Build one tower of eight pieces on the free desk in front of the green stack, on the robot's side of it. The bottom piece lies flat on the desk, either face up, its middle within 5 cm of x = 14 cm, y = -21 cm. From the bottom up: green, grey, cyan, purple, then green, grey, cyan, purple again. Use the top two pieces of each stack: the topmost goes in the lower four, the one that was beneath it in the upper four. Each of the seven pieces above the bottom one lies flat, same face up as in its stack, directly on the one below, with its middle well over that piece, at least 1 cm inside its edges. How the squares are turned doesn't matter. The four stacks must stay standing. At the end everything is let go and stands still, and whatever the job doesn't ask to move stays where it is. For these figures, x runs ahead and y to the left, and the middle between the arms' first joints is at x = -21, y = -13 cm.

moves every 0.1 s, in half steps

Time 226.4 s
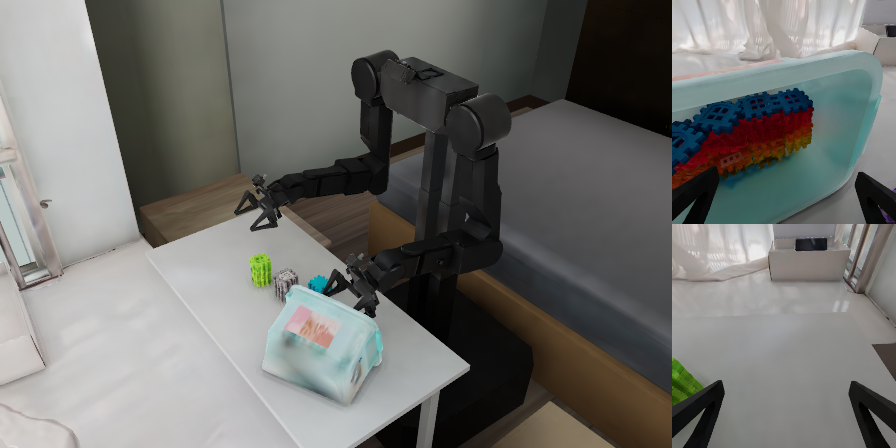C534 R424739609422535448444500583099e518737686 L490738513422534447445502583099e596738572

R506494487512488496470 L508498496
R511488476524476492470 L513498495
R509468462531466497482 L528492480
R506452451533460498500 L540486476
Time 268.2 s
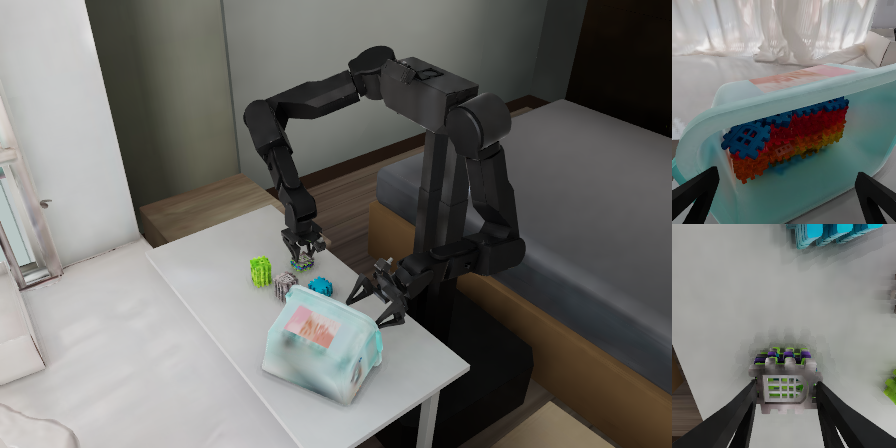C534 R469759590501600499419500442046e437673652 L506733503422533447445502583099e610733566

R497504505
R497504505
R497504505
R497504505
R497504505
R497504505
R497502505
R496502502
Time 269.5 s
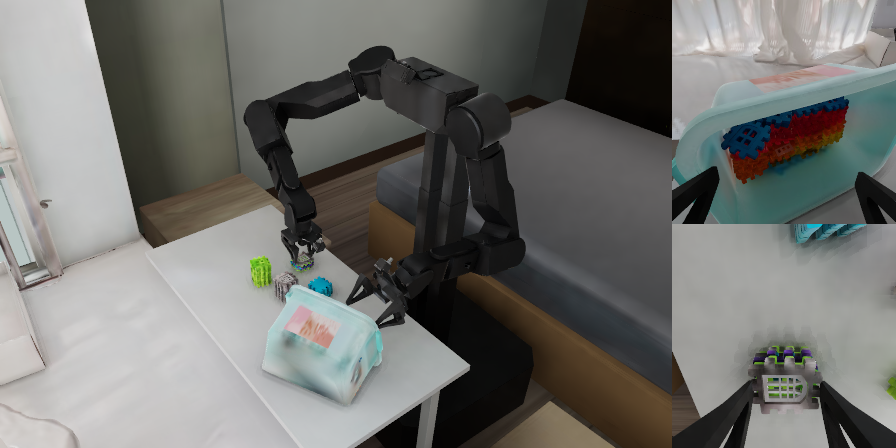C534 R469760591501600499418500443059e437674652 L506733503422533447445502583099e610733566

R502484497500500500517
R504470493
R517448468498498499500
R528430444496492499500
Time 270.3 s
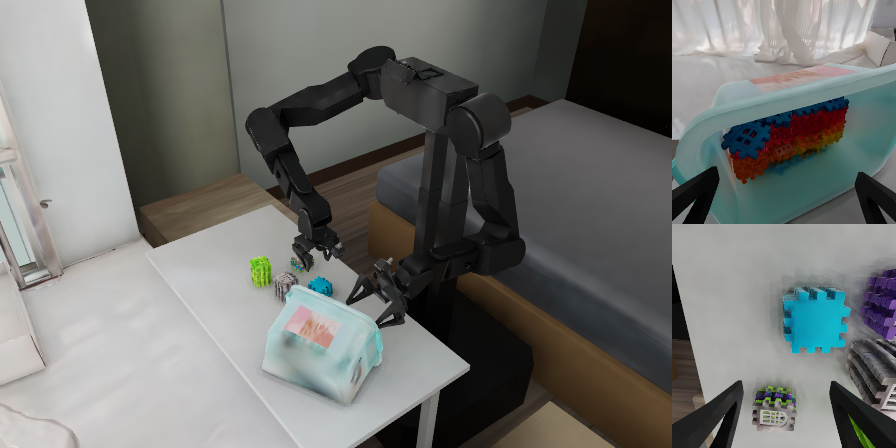C534 R480752570501600501425501433069e442672633 L506733503422533447445502583099e610733566

R515518424496496502500
R509526451
R511526476
R511528488
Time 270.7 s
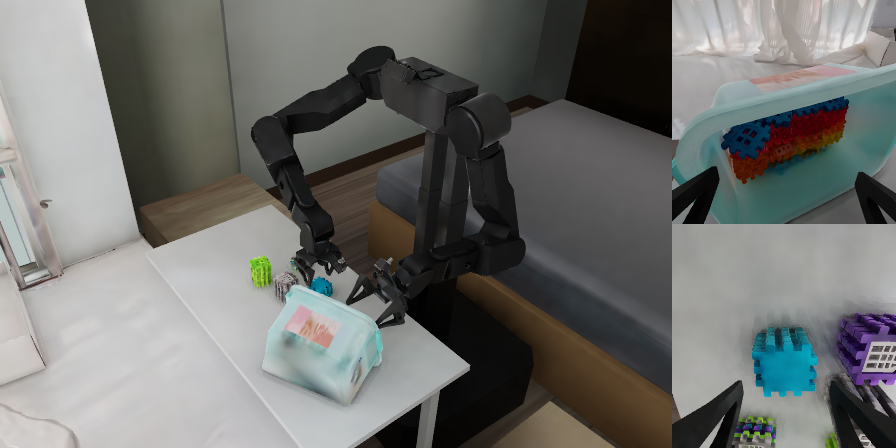C534 R481757562500600499425500434069e446674624 L506733503422533447445502583099e610733566

R512516489
R511512491
R509504494
R509500497
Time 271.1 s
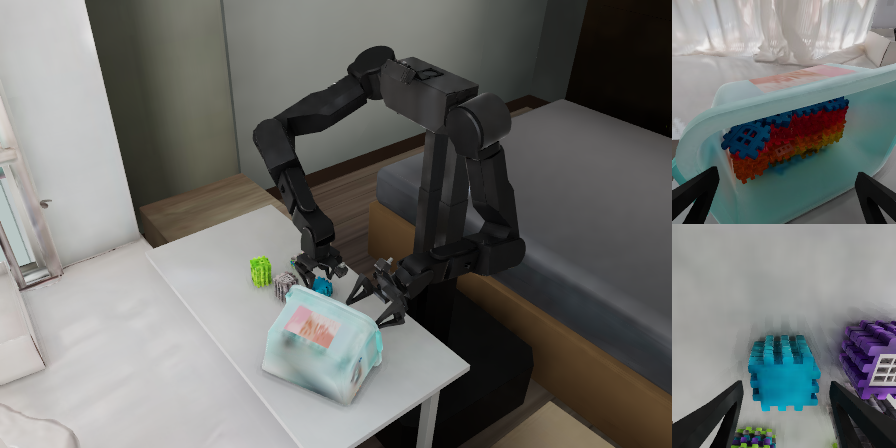C534 R482759561500600499425500434069e448675623 L506733503422533447445502583099e610733566

R511498495
R509498494
R509498494
R508498496
R504498498
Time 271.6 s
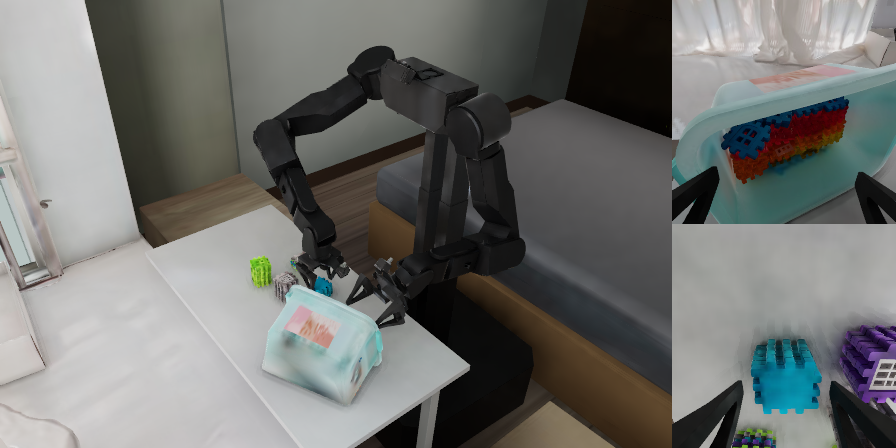C534 R482759561500600499426500433069e448675623 L506733503422533447445502583099e610733566

hold
hold
R503498499500498500469
R503498499500498500469
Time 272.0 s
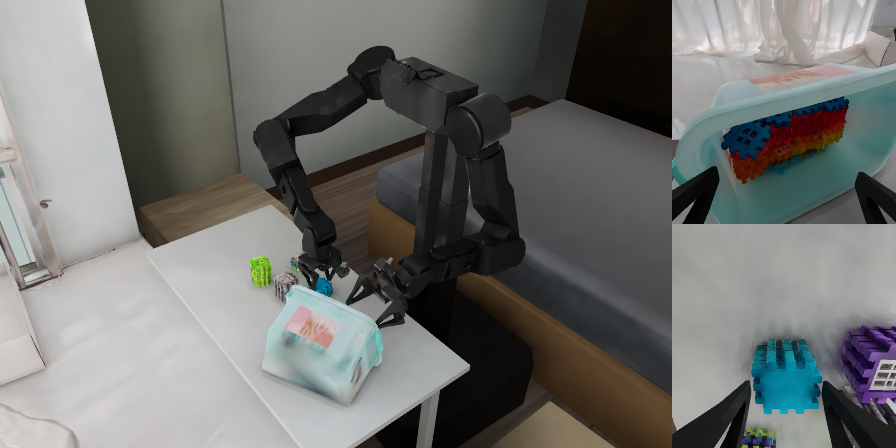C534 R483759561501600499426500433050e448675623 L506733503422533447445502583099e610733566

R501498498500498500482
R500498500500500500494
R498498499500500500494
R500498500500500500494
R496486502500500500504
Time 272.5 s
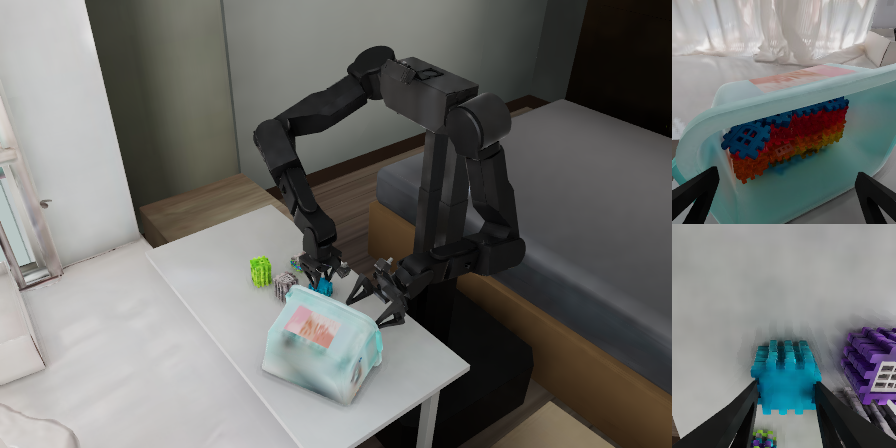C534 R483759561501600499426500433044e448675623 L506733503422533447445502583099e610733566

R496472507
R484458530500502500500
R468446551497506501500
R447456582497512501500
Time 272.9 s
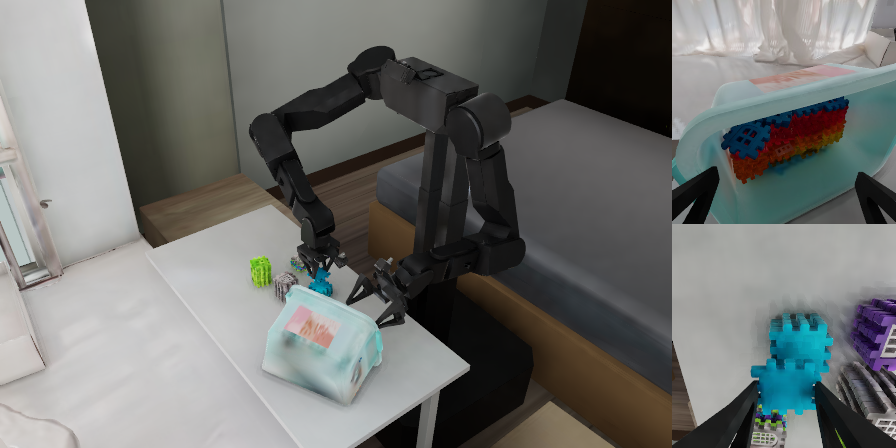C534 R480754569500600501424501435044e444673630 L506733503422533447445502583099e610733566

R444468600498516499500
R456490598498514499500
R463506584497510501500
R477518559
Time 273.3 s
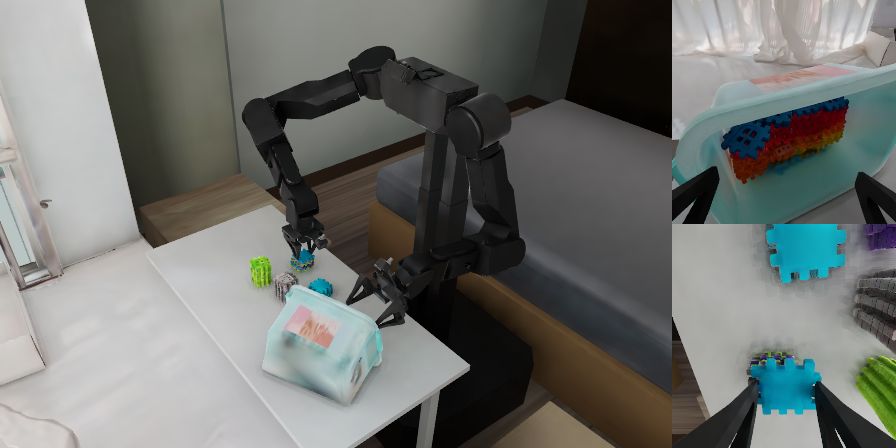C534 R470753585499600499418499442044e437670648 L506733503422533447445502583099e610733566

R490526547499502497500
R499530533
R499526526
R499518516
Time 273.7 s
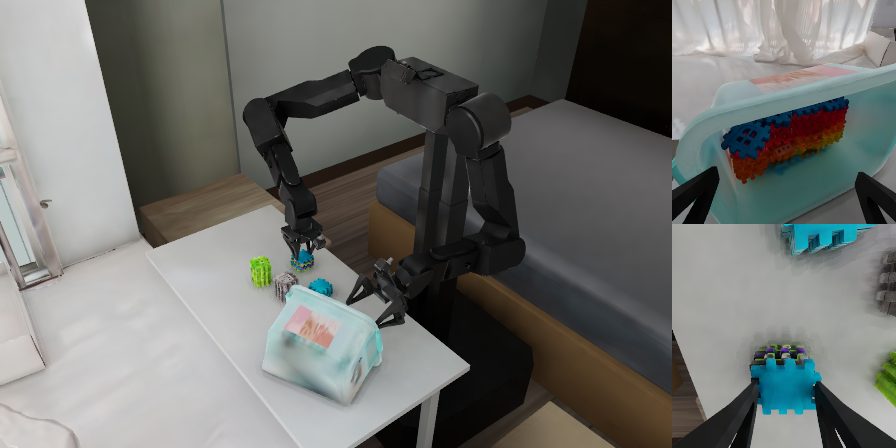C534 R469757590500600498418499442044e437672652 L506733503422533447445502583099e610733566

R497516512
R493512510
R493510510
R492508509
